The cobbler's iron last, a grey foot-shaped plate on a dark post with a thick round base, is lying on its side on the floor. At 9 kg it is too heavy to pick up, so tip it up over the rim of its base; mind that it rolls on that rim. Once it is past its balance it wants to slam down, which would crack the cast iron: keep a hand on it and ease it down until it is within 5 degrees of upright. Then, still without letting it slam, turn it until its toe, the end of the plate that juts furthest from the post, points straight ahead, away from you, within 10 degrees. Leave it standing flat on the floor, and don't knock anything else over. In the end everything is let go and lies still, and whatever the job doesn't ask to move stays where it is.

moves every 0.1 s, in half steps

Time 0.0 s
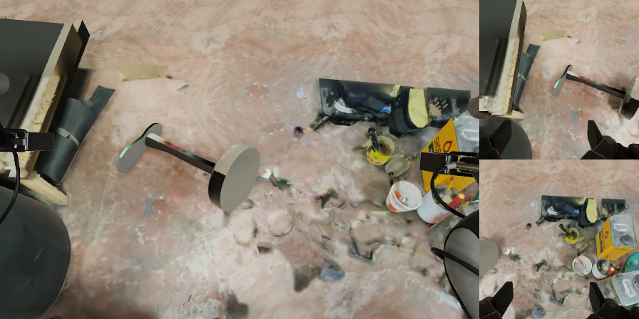C565 R589642312504587549600499494089e566596161 L412644324505588548600499492089e418596173

L515502511499492488500
L530506521498486474500
L548510540494476458500
L557510549491466447500
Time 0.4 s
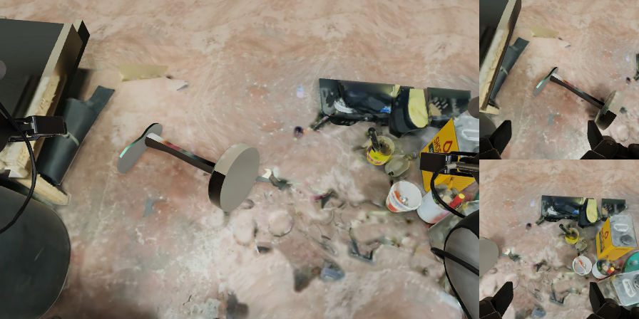C565 R589642312504587549600499494089e566596161 L419645329518586547597475507089e416590178

L562512559486458439500
L562514563484452435500
L552520565480450438494
L548522564478450440494
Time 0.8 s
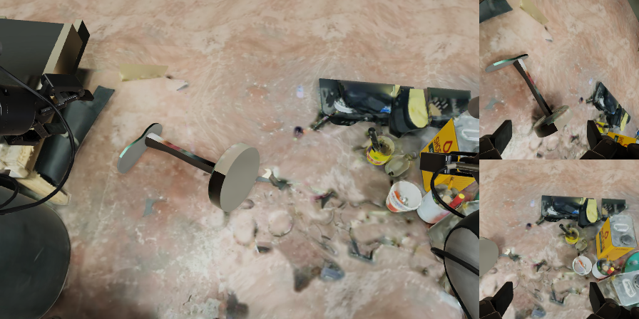C565 R589642312504587549600499494089e566596161 L431649341541579547565439545085e412579193

L538526563475448442491
L534532561471446444500
L527542558469446447492
L525546556467446447500
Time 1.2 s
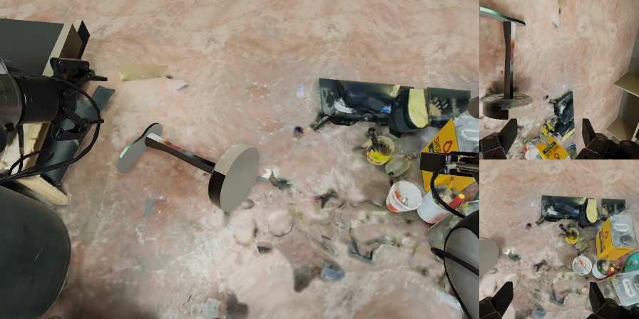C565 R589642312504587549600499494089e566596161 L437657353552570549511437577077e410572210

L523554550465446447492
L521560548463448449495
L518568545461448451492
L518574541459448452500
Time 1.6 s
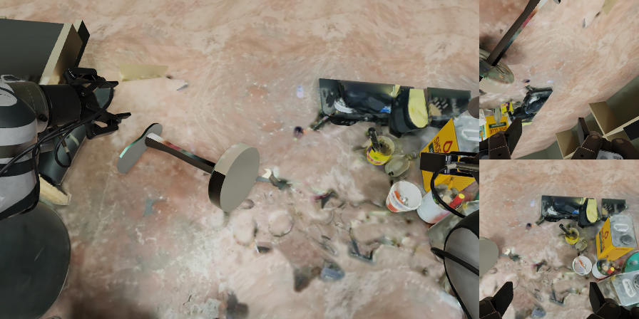C565 R589642312504587549600499494089e566596161 L441671362558563552458469585068e411568229

L517578537458446454493
L517582533458448454500
L517586529458448454493
L517590527457448452500
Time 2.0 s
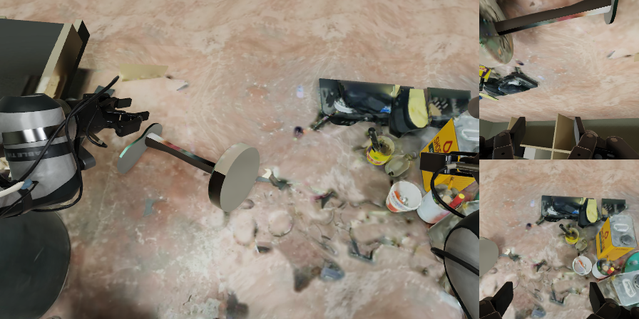C565 R589642312504587549600499494089e566596161 L445689367558560554424518562060e416569249

L516594523457448452495
L516598521458448454500
L510602519458446454500
L510602517460446454500
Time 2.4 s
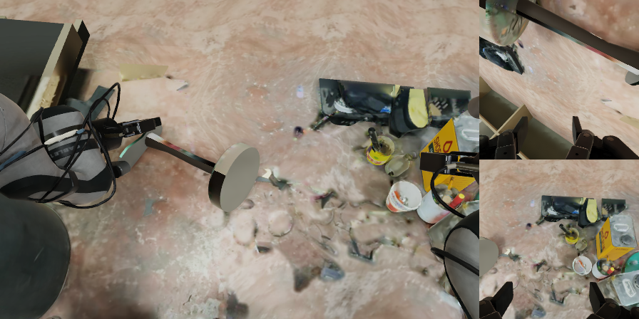C565 R589642312504587549600499494089e566596161 L447711371557558559422561515056e422576269

L501606514461446451500
L495610513463444451500
L485614511466442453500
L481616508466440455500
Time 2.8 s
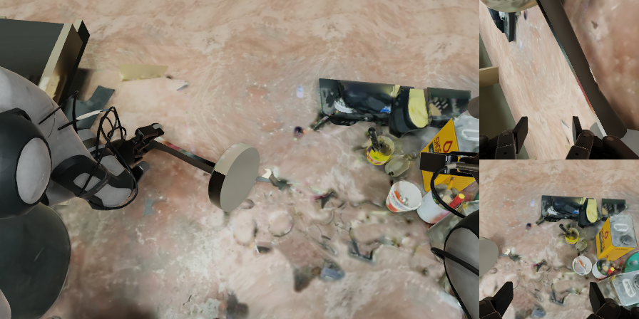C565 R589642312504587549600499494089e566596161 L445735372550556566454582465056e425588288

L474602504472448462500
L470588503481456468500
L474560500488468477500
L482546498491478485500
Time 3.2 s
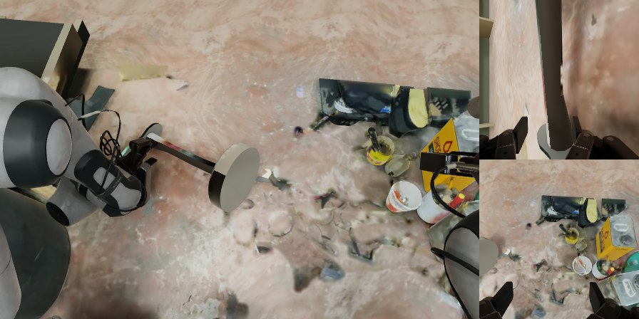C565 R589642312504587549600499494089e566596161 L439752371542556572485582445056e423599299

L494518503495488492500
L500504504
hold
hold
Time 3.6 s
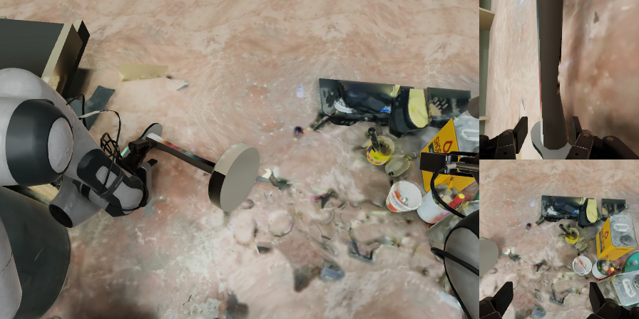C565 R589642312504587549600499494089e566596161 L439753372540556572488581443056e422602301

hold
L512516521498504496500
L522530540497510494500
L527542552498508496500
L523540548
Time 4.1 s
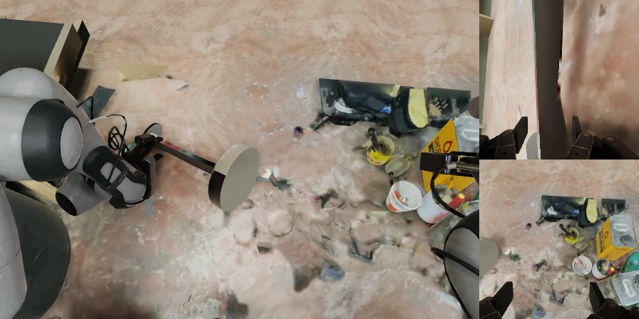C565 R589642312504587549600499494089e566596161 L443759380545556570488581443056e423608305

L523526534
L517520529
L505512514500500500460
L500506504500500498460
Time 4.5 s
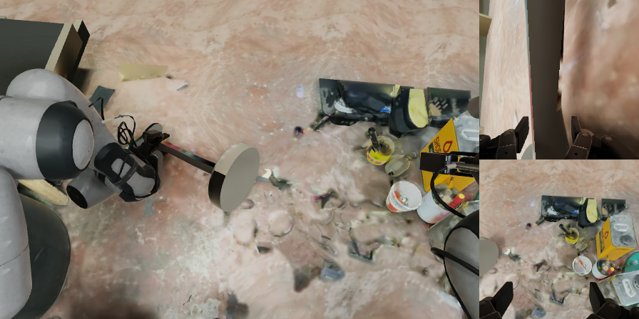C565 R589642312504587549600499494089e566596161 L445762384545556570488581443049e424612307

L500500498500500498460
L500498500500500500460
L502496502500500500461
L502496502500500500461
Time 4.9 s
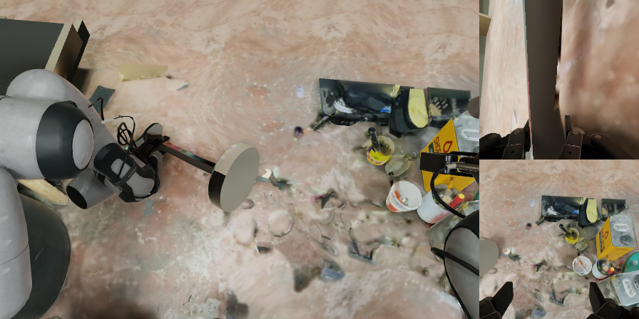C565 R589642312504587549600499494089e566596161 L445763384545556570488581443038e424613307

L500496502500500500461
L500496502
L500496502
L500496502
L500496502
L500496502
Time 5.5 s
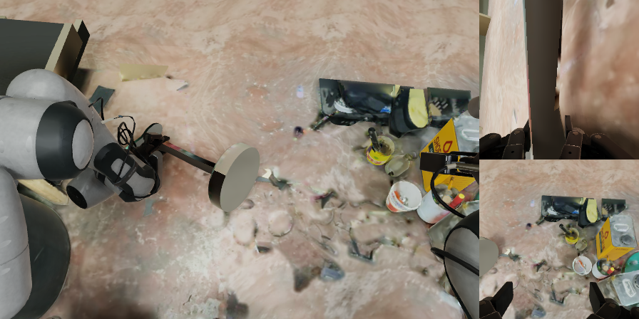C565 R589642312504587549600499494089e566596161 L445763384545556569488581442038e424612307

L500496502
L500496502
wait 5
L502494500
L502492500502500502490
L502488500504500504490
L504486500505498506490
L506484499507500509490
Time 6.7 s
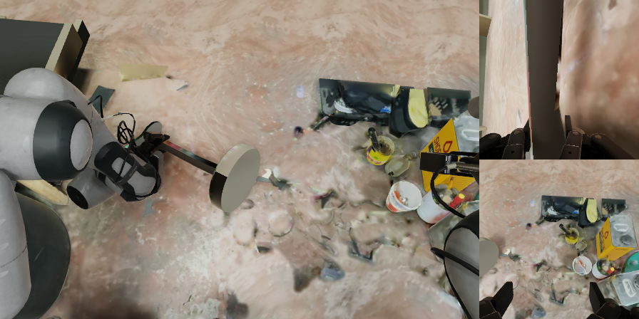C565 R589642312504587549600499494089e566596161 L446760384543556571485582445038e425610306

L508480501507502509490
L514476505507506511490
L517476506507508513490
L527472514507512515490
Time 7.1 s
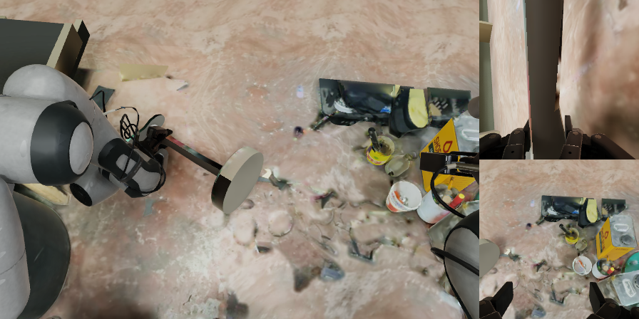C565 R589642312504587549600499494089e566596161 L449754386542555572476584451038e427606303

L532472515507514515490
L538472519509518513490e509488491
L544472520509522513490e507492493
L552470523509524513490
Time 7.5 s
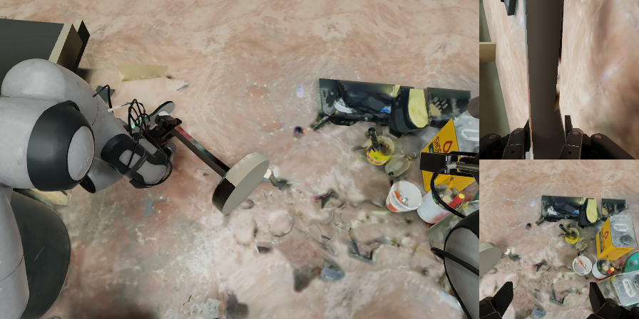C565 R589642312504587549600499494089e566596161 L456746391547553570462584462038e429603301

L561468525509526513490
L574458523515528513490
L576456517515528515490
L577456503517528514490
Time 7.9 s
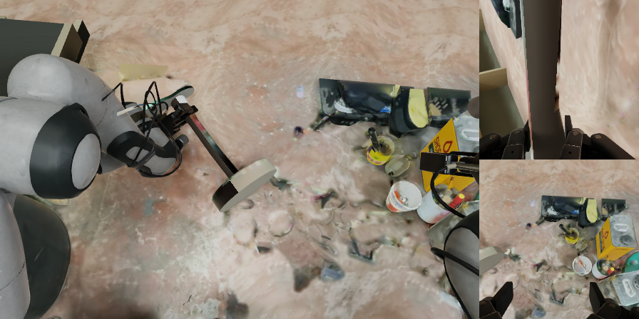C565 R589642312504587549600499494089e566596161 L470736396555551566447583480038e433600298

L580454497517530514490
L577454483519528514490
L574456473521528512490
L569454462523526512490
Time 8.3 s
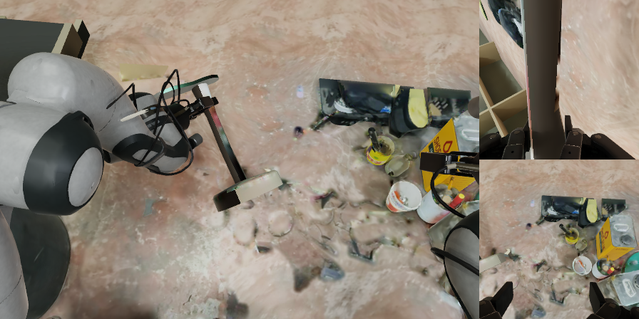C565 R589642312504587549600499494089e566596161 L485723395563545563438578506038e436595292

L566456454525526512490
L561460446525524510490
L559462442525524510490
L547470441523522508490
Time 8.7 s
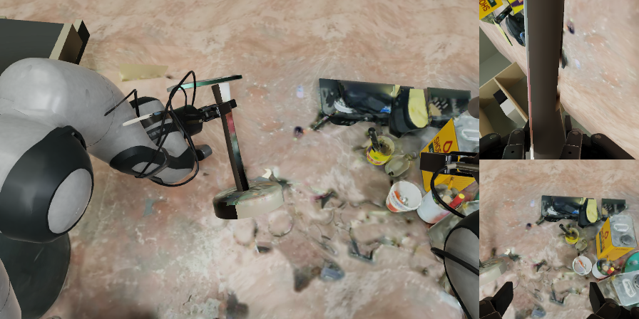C565 R589642312504587549600499494089e566596161 L497710385572537559436569534038e437588284

L539472442521520506490
L526484457514516503490
L522486458516514503490
L522482456520516504490
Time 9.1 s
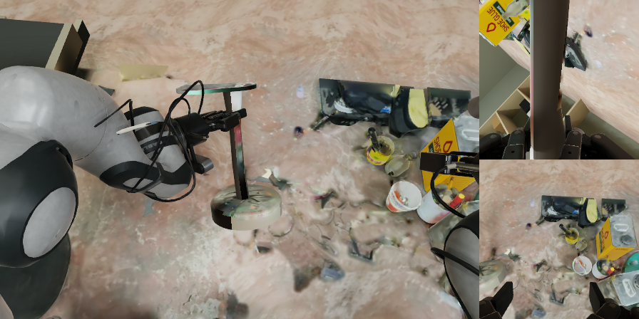C565 R589642312504587549600499494089e566596161 L504703374579531553441562552038e436583278

L519482462516512505490
L510482461516512503490
L510480459522514500490
L509482471518510498490
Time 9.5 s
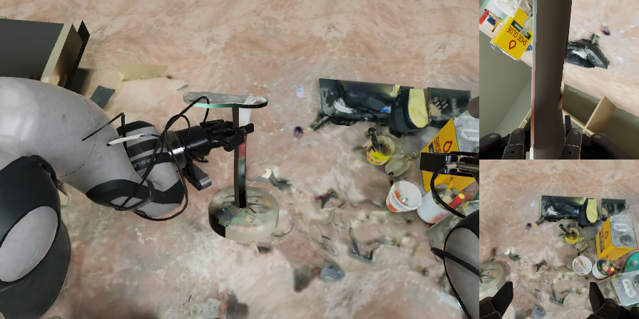C565 R589642312504587549600499494089e566596161 L508699361585525547448552568038e434579273

L499484472516506497490
L503480468522508496490
L502482478520506496490
L494480480516504495490
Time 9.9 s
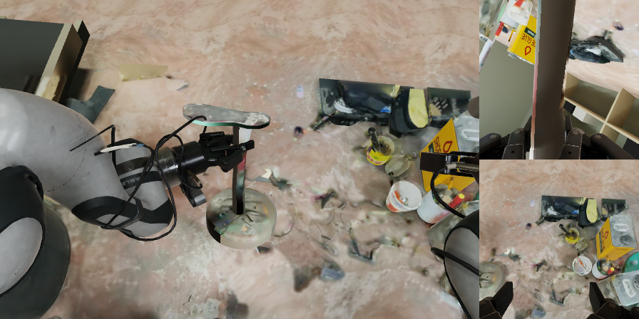C565 R589642312504587549600499494089e566596161 L508696350589519542454543578038e432577270

L496478476520506494490
L493478463528506493490
L487482467525502492490
L490484477521498490490
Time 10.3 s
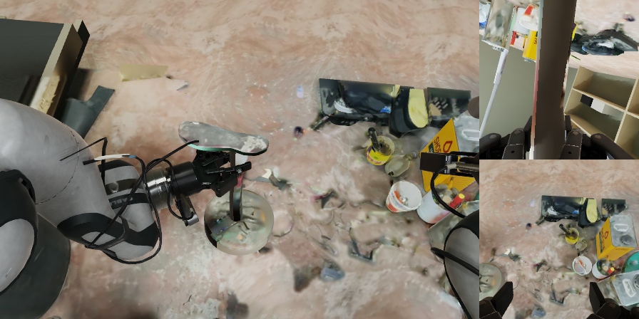C565 R589642312504587549600499494089e566596161 L506696337592511538460529587038e431577270

L493486485521498490490
L495490490519496490490
L495492492517496490490
L496492500515494489490
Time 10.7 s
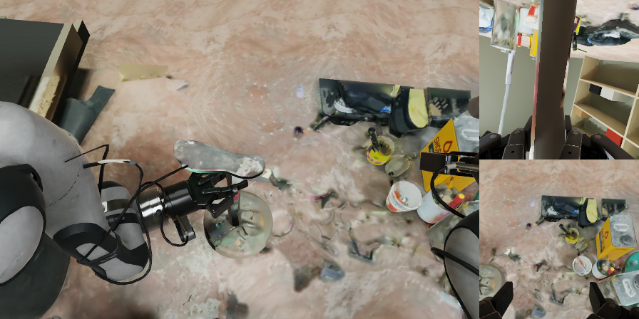C565 R589642312504587549600499494089e566596161 L504697327592504538462519591038e432578273

L496494500515494491490
L498496504513494491490e499520532
L497496508511494491490e497518530
L497496512509496491490
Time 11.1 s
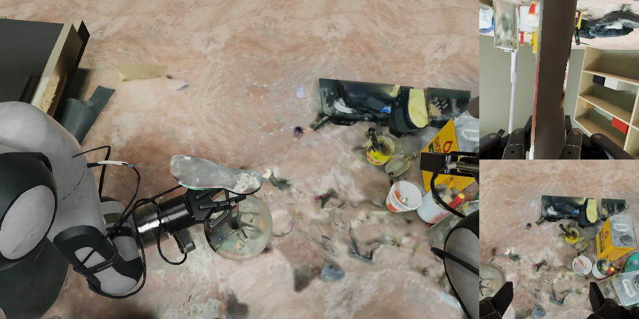C565 R589642312504587549600499494089e566596161 L503699321592498538462512592038e432581278

L499496512509496493490
L499496514507496493490
L499496516507494493490
L500496518505494493490
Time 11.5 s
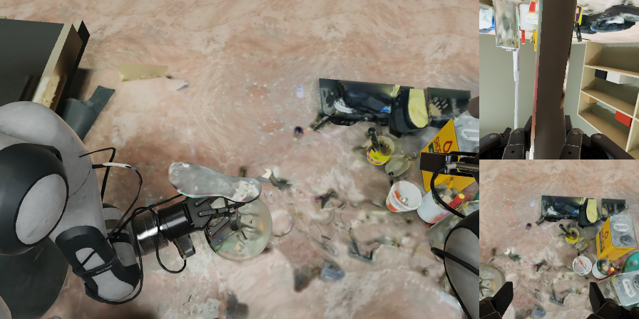C565 R589642312504587549600499494089e566596161 L503699318592495538462508592038e433584281

L497500512508496495490
L497502512506496497490
L497504506506498497490
L496506500506498497490
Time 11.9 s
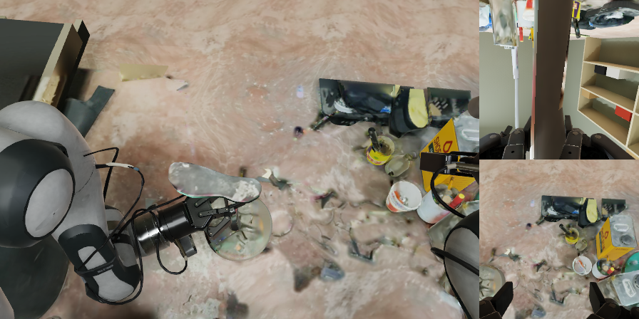C565 R589642312504587549600499494089e566596161 L503699318592492539461506592038e433585283

L496506498
L493508495
L493510489504498500490
L493510489
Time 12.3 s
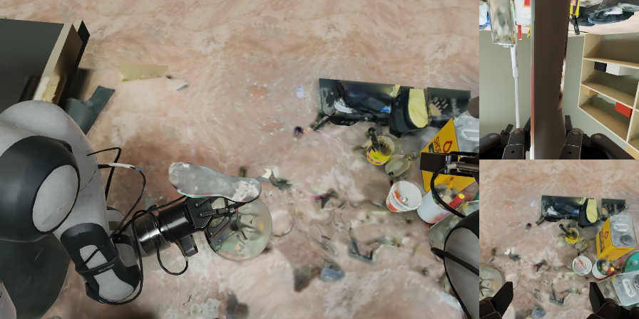C565 R589642312504587549600499494089e566596161 L503699318591490539461504592038e434587284

L493508489
L493508489
L493506489
L500500500
hold
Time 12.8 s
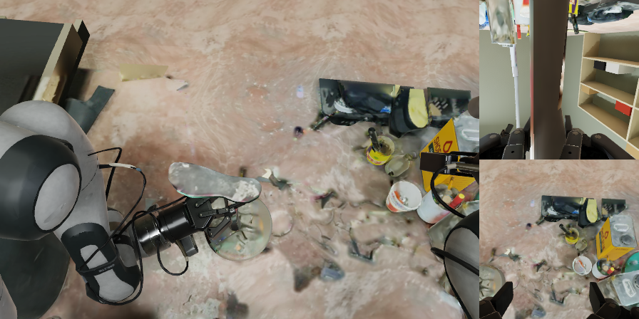C565 R589642312504587549600499494089e566596161 L503699318591490540461504592038e434587285

hold
hold
hold
hold
hold
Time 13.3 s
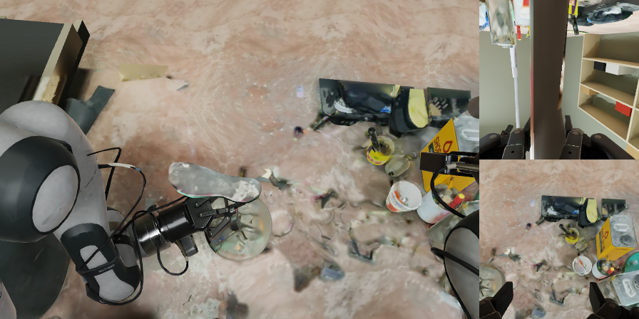C565 R589642312504587549600499494089e566596161 L503699318591490540461503592038e434587284

hold
hold
hold
hold
R466506503498492498500 L500500500500500498540
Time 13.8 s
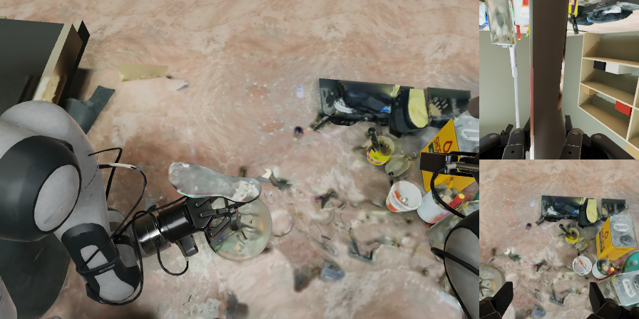C565 R588642312504587549600499495089e567595161 L503699318591490540460503592038e434587285

R430510506496484496500 L500500500500500498540
R386518511491476495500 L500500500500500498540
R373522512491472493500 L498522498495502507540
R365524513489470493500 L492514497496502504535
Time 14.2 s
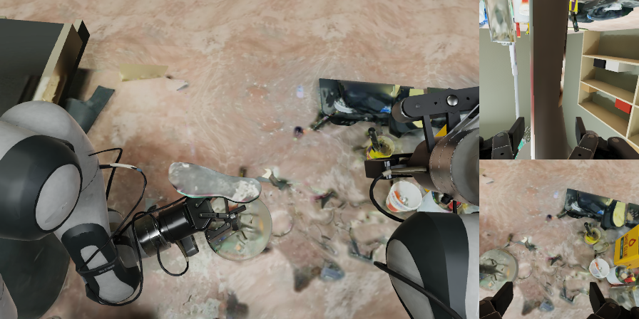C565 R565646313499590544599494515089e573592165 L503698318591489540461503592068e434587285

R367522514489468493500 L486510495498500502526
R367524514489466493500 L471514489498500502516
R367526516489466493500 L460518482496500504507
R369530514487464493500 L454524476497502506500
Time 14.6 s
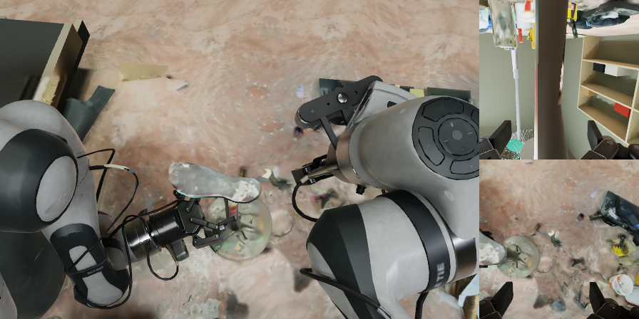C565 R536652315494593536591490541089e578581178 L497701316592492540461504592089e432588286

R369530514487460491500 L457522474499502506500
R369534514487458491500 L470526463499510506500
R369538514487456489500 L480528454497516506500
R377542513485454489500 L495530448497522506500
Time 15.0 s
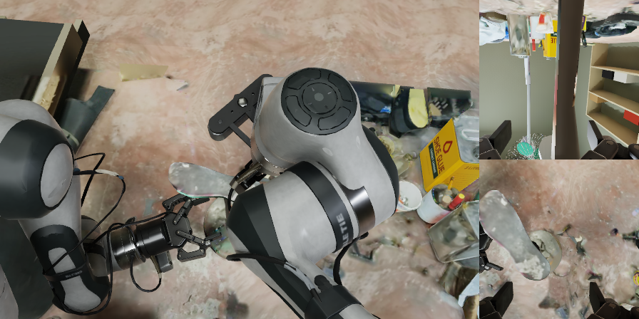C565 R509660317492597524571489570089e574571200 L491705307595496532468503595089e430589288

R383542515483454490500 L507530445499524506500e495514516
R399544511483454490500 L515530442498526504500e502518518
R406544509485452489500 L511528443498526504500
R422546507485452487500 L507524447500526502500
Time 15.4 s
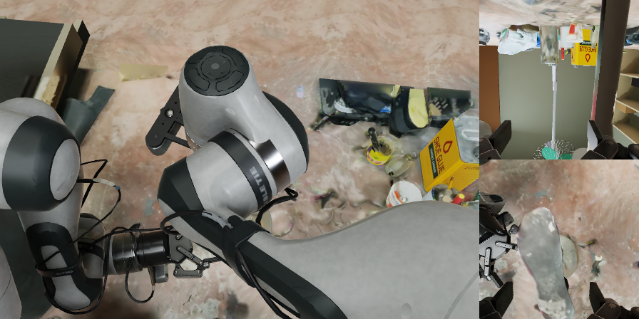C565 R488670319494599509540494591089e563568223 L493710295599499513487503599089e430592291

R432546508485452487500 L505522449500524502500
R451538509487462491500 L501518466500516502500
R464532505489470493500 L500514476500510502500
R486514499495484494500 L499508490
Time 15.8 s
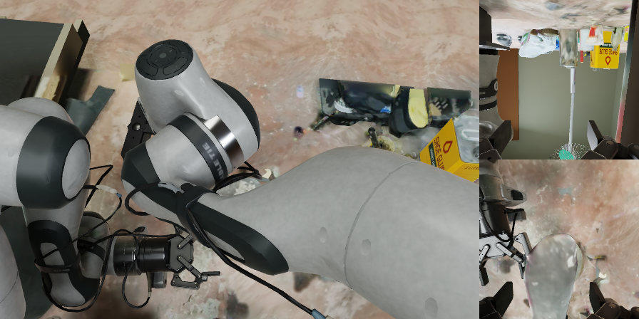C565 R478679320500600500514500599089e555570237 L494712288600499503497503600089e432594293

R494502501 L500506496
R502496500 L498506500
L500506498
L500506498
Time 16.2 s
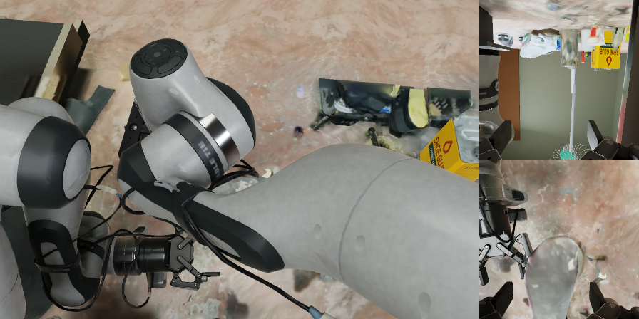C565 R478678320500600499514500599089e555570238 L494712288600500502498503600089e432594293

L500506498
L500504500
hold
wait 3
R502514500
